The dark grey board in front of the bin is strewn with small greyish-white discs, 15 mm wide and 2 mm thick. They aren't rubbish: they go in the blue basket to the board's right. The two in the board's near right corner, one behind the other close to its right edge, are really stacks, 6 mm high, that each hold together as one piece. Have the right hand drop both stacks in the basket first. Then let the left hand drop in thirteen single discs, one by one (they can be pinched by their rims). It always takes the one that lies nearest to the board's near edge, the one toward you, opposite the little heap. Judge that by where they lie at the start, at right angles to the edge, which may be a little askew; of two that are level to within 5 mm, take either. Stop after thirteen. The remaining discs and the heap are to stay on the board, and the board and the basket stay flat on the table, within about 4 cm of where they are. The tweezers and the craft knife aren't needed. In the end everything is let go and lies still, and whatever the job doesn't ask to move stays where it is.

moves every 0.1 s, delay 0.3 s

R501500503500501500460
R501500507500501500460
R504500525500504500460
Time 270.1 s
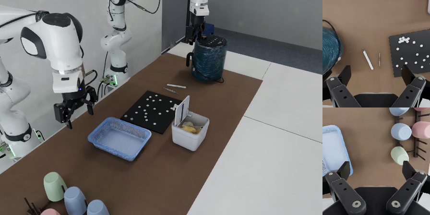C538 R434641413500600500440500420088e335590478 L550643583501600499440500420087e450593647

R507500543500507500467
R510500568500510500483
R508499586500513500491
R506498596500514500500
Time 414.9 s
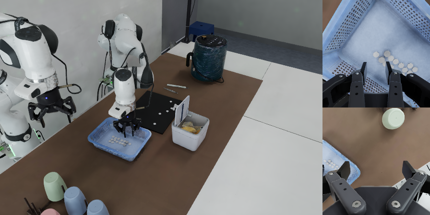C538 R407655424500600502404501470088e309589493 L463714477501600501402501478036e449629596

L489428549500501502540
L486431566500501503539
L484443577501501503528
L485453582501501502516
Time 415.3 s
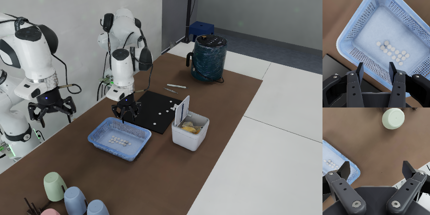C538 R407655424500600502404501470088e309589493 L464692482502600500403502477060e447619603

L486471580
L486485575
L487496563
L489502552498501503500
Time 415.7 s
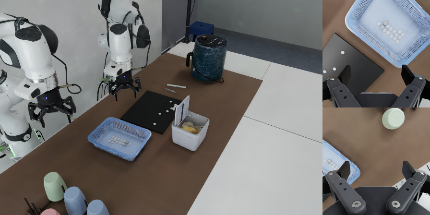C538 R407655424500600502404501470088e309589493 L460676498502600501403502477087e443605617

L492503539497501503500
L493502529497501503500
L495500519497501503500
L496498511496501503500
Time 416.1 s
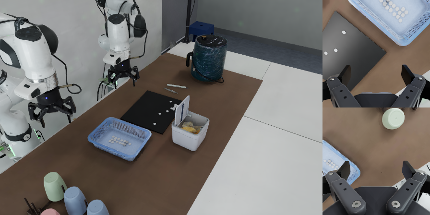C538 R407655424500600502404501470088e309589493 L457674516503600503403503477087e437595631

L496497505496501503500
L497497502496501504500
L497496501496502504500
L497496500496502504500
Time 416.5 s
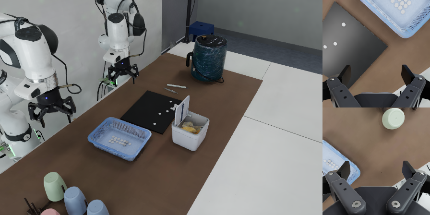C538 R407655424500600502404501470088e309589493 L457675522503600504403504477087e434593637

L498495500496501504500
L499496501497501503500
L500496502
L499498501
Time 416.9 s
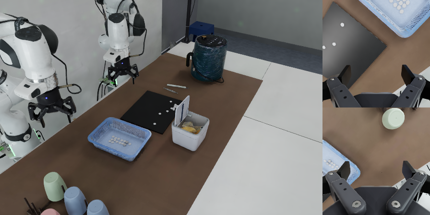C538 R407655424500600502404501470088e309589493 L456675522502600503403502478087e433592638

hold
hold
L499502498
L499501498
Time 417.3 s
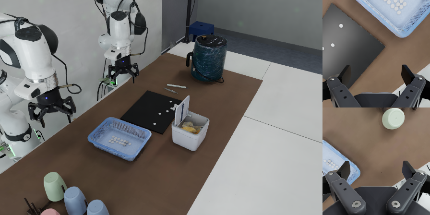C538 R407655424500600502404501470088e309589493 L456673522500600500402500478087e433592640

L500501498
L500501498
L500501498
L500501498
L500501498
L500501498
L500501498
L500501498
L500501498
L500501498
L500500498
L500500498
L500499498
L501498498
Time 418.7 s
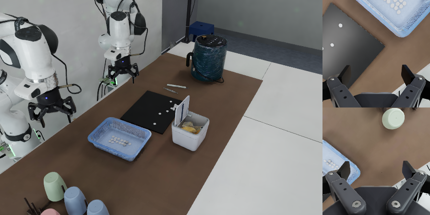C538 R407655424500600502404501470088e309589493 L456674522500600500402500478087e433592640

L501498498
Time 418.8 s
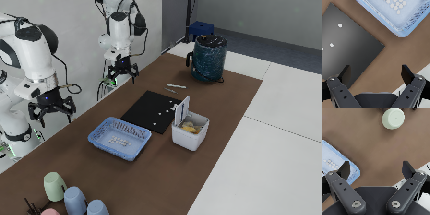C538 R407655424500600502404501470088e309589493 L456674522500600500402500479087e433592639

done
